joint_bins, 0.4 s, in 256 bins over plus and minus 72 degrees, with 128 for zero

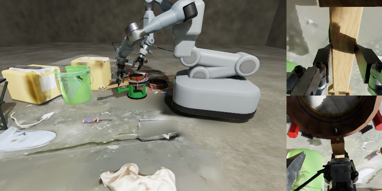R joints 54 90 -137 117 -44 -24 -11, 415 -34 274, 38 37 -85, -70 71 0, 101. L joints -3 -72 69 -67 26 18 70, 543 93 160, 18 19 -96, -74 67 -1, 30. Camera 43 1275 603, 20 -89 -40, -98 -22 0

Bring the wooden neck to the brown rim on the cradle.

128 128 128 128 128 128 128 255 128 127 128 127 128 130 128 0
